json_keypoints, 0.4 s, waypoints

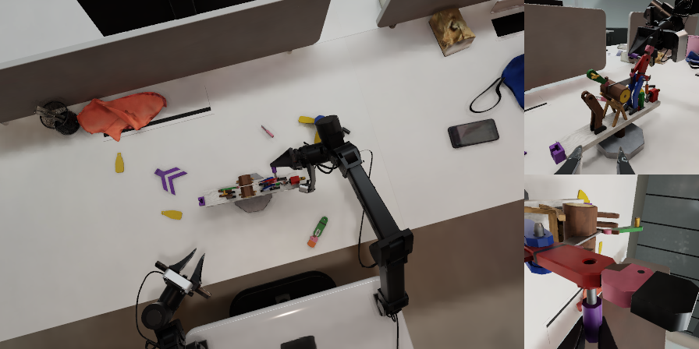R 477 -65 214, 7 93 -37, -7 37 93, 11. L 287 204 210, 70 -71 -3, -71 -70 1, 24. Camera 277 27 1353, 16 -4 -99, -26 -97 0
{"right": {"points": [468.9, -176.4, 258.7, 477.9, -71.0, 199.9, 475.8, -59.3, 228.9]}, "left": {"points": [202.9, 290.1, 213.3, 270.9, 188.9, 209.9, 302.5, 219.8, 209.5]}}

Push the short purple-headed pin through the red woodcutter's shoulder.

{"right": {"points": [463.8, -176.0, 258.7, 472.5, -68.5, 205.2, 471.1, -61.0, 223.7]}, "left": {"points": [202.8, 290.1, 213.3, 270.7, 188.7, 209.9, 302.8, 220.1, 209.5]}}
